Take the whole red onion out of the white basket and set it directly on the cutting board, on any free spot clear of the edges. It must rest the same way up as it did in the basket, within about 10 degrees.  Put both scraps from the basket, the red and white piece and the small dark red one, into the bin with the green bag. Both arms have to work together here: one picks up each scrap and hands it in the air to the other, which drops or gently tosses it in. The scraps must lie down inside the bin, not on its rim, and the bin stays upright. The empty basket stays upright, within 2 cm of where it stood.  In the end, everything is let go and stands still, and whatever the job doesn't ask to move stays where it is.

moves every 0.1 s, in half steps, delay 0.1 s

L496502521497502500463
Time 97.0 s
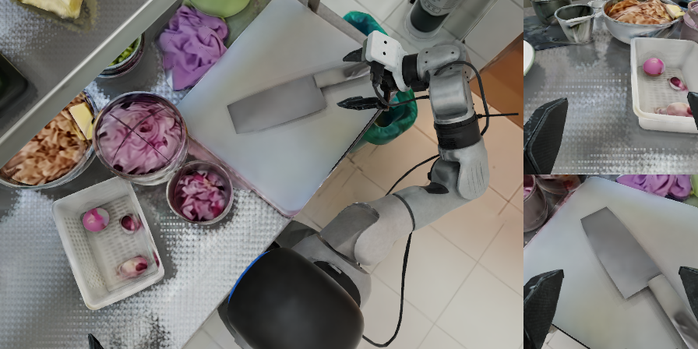C577 R535675338418557511518506598083e581664292 L424675225451527583586501551082e470694183

L495504543493506499463
L493510585480516500477
L491516616468526502495
L497522616456540505500
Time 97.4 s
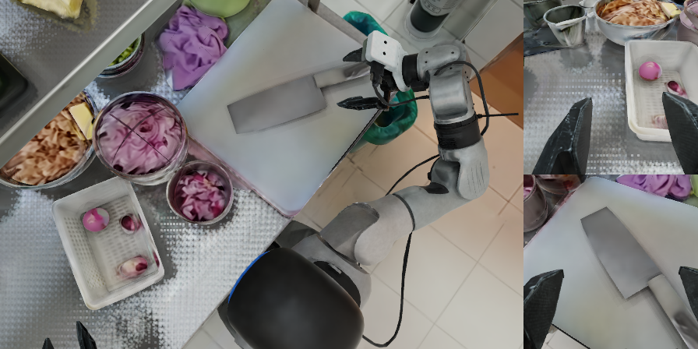C577 R535675338418557511518506598083e581664292 L423675235455531584589505546046e465691187

L502532599451548505500
L507532571451554508500
L511526552454558508500e476412499
L515520534456560511500e482418505
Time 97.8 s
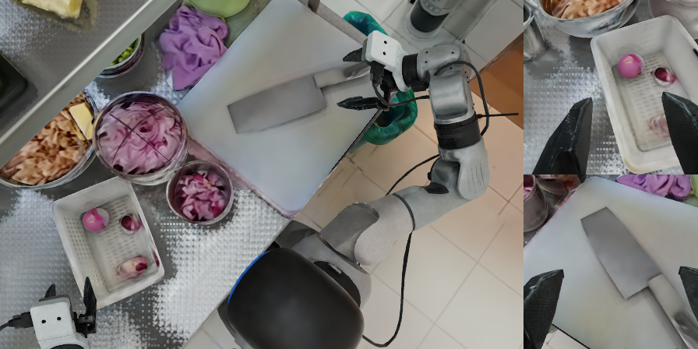C577 R535675338418557511518506598083e581664292 L423678252478554581597519514046e455679191

L516518524459560511500
L517518514458560512500
L513520501455558515500
L511520494455558515500
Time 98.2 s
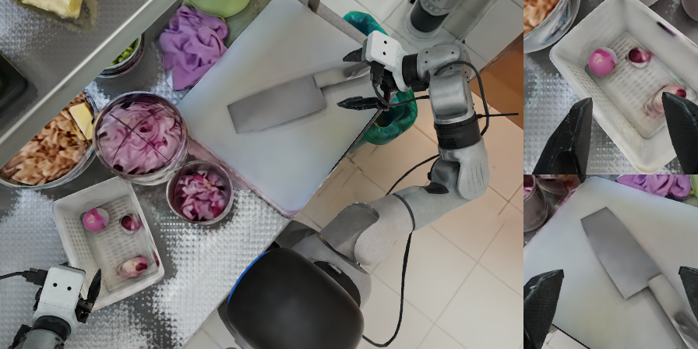C577 R535675338418557511518506598083e581664292 L427680258502572569592525471046e452666194

L513520493455558515500
L513518493458558515500
L517524491456560514500
L522542491455560510500
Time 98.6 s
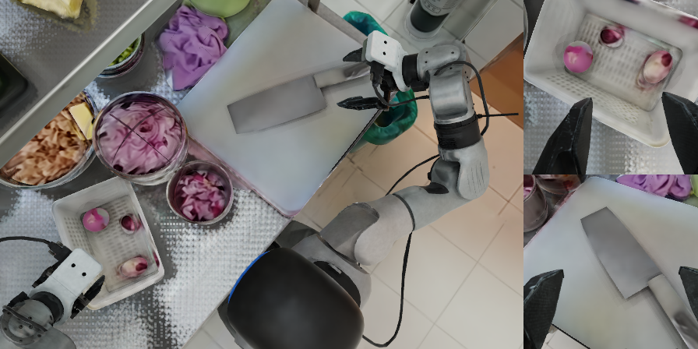C577 R535675338418557511518506598083e581664292 L430682258513588545572522434046e449658201

L522550491455560510500
L524566492462554508500
L523572497469546509500
L516558504485528507500
